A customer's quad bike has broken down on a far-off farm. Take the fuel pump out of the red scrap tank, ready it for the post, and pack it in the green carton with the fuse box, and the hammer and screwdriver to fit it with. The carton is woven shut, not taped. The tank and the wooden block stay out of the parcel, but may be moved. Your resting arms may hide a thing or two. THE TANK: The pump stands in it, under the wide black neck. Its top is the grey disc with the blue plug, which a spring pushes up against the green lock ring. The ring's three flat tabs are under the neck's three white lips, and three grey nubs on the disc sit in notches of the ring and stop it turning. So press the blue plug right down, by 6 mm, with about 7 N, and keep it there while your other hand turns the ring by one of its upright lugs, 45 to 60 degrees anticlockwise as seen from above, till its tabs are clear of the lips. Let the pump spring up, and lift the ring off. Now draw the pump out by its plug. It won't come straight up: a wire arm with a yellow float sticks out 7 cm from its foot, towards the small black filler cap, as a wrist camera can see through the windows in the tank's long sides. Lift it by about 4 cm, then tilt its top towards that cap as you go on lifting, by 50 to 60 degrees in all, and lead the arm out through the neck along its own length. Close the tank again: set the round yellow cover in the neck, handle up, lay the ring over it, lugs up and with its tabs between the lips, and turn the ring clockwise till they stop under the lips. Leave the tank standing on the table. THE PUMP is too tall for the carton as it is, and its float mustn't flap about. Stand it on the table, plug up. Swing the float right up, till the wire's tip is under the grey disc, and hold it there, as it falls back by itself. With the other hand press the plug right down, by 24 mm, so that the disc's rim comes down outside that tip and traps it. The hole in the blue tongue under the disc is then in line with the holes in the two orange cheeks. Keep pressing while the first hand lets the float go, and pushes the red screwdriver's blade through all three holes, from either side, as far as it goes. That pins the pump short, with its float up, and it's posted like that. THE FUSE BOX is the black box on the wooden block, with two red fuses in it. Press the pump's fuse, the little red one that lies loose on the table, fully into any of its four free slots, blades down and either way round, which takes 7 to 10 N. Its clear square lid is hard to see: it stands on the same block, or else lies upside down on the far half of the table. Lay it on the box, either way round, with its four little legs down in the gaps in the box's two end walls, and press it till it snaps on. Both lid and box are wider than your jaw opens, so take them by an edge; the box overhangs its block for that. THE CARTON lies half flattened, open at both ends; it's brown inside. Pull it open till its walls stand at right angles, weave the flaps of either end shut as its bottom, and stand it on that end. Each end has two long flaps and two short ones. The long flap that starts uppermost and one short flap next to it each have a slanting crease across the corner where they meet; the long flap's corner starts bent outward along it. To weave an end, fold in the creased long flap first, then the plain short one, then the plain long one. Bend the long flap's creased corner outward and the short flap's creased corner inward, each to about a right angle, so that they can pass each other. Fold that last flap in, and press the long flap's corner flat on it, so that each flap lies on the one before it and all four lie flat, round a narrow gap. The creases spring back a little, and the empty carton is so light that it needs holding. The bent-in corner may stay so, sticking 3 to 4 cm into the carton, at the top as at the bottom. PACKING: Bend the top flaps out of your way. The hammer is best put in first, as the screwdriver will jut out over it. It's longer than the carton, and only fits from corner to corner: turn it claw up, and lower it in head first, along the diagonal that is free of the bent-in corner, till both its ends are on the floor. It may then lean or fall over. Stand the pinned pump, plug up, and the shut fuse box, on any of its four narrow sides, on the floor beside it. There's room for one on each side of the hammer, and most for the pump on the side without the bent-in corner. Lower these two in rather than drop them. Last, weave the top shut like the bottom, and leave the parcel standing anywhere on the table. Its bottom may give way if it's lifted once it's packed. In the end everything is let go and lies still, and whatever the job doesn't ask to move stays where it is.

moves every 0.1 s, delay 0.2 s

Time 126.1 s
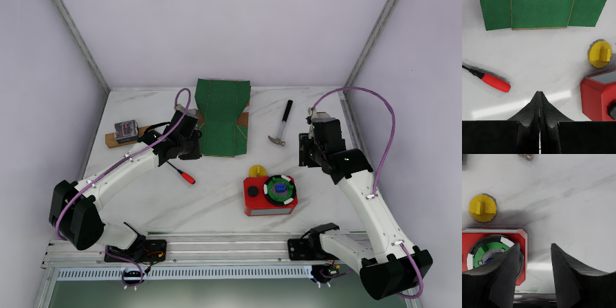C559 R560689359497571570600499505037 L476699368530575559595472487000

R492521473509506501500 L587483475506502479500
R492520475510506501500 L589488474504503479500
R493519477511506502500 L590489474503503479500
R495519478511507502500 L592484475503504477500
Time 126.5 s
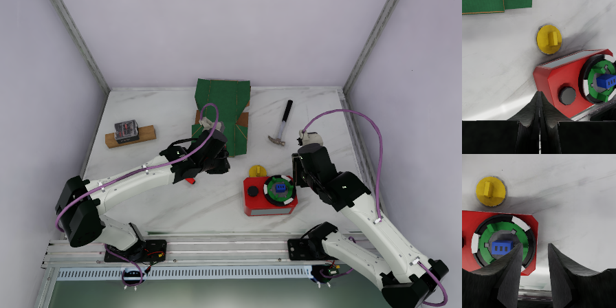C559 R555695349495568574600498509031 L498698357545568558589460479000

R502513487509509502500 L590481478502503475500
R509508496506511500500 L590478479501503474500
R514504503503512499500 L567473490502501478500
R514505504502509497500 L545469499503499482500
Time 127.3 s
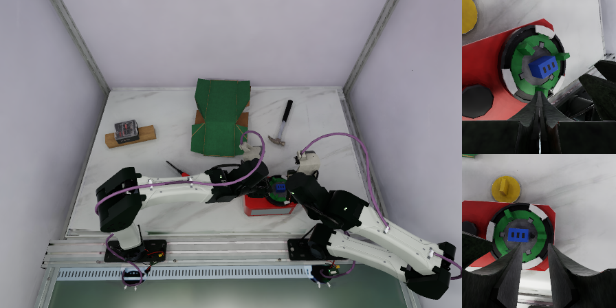C559 R550699340490557582600503509031 L534706340564560548576441472000

R510507501500504496500 L516470506505499491500
R510507500500504496500 L516471506505499491500
R509507500500504496500 L516471506505499491500
R509506500500504496500 L515471506504499491500
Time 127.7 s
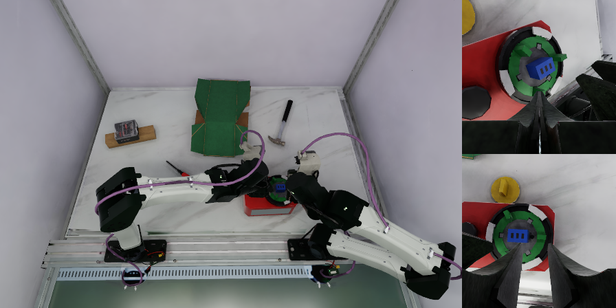C559 R550699341491556582600504508031 L534706340565559548575440472000

R509506500500503496500 L515472506504499492500
R509506500500503496500 L514472506504499492500
R509507500499503496500 L514472506504499492500
R508507500499503496500 L514472506504499492500
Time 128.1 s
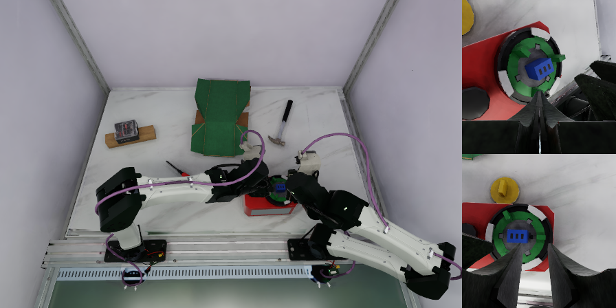C559 R550699341492556582600504508031 L534705340565559548575440472000

R508507500499503496500 L514472506504499492500
R508507500499503496500 L514472506504499492500
R508506500499503496500 L513475505504499493500
R508506500499503496500 L509483504503499495500
R508507500499503496500 L504492502502499498500
R508507500499503496500 L501498501
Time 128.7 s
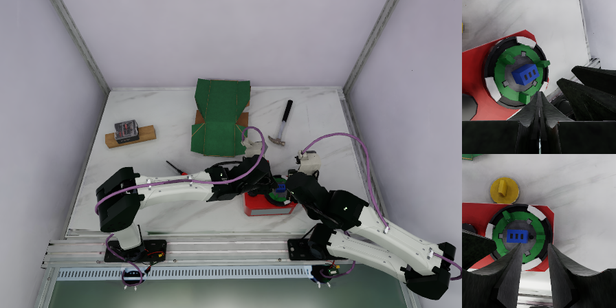C559 R550699341492556582600504508031 L537700342568554549571436471000

R508506500499503496500
R508507500499503496500
R508506500500503496500
R508506500500502496500 L500498501
R508507500499503496500
R508507500499503496500
R508507500499502496500
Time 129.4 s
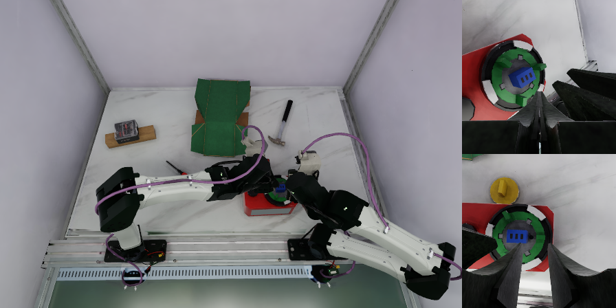C559 R550699341492556582600504507031 L538699342568553550571436471000

R508506500500502496500
R508507500499502496500
R507507499499502496500
R507507499499502496500
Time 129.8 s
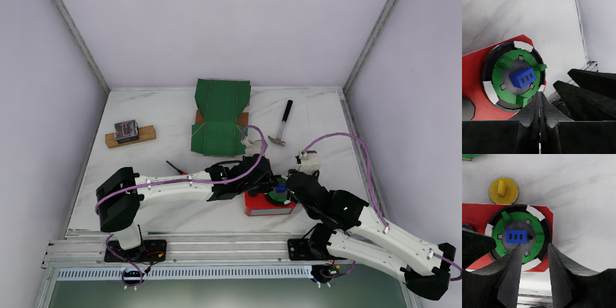C559 R550699341492556582600504507031 L538699342568553551571436471000

R507507499499502496500
R507507499499502496500
R507507499499502496500
R507507499499502496500
R507507499499502496500
R507507499499502496500
R506506499500502496500
R506504500500502496500
R504502500
R503501501
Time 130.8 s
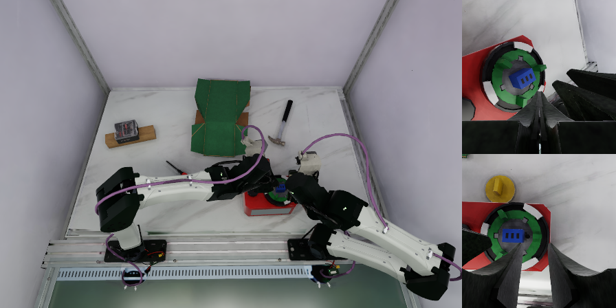C559 R551700341494557582600502506031 L538699342568553551571436471000

hold
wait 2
R500508504 L505507503
R499516508 L510515506
R497522510 L514522508
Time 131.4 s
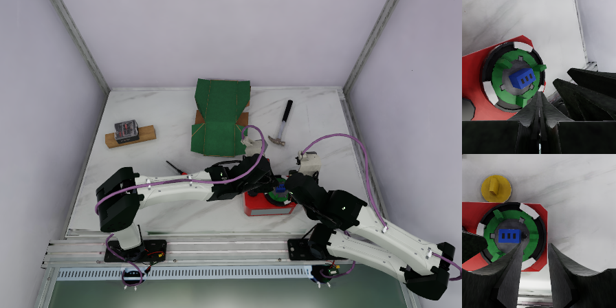C559 R552701341496557582600500505031 L538699342568552551571436471000

R494520513 L516531508
R490515511502498503500 L511534505
R488513509502497504500 L506530503
R488511506501496504500 L500527501499500502500
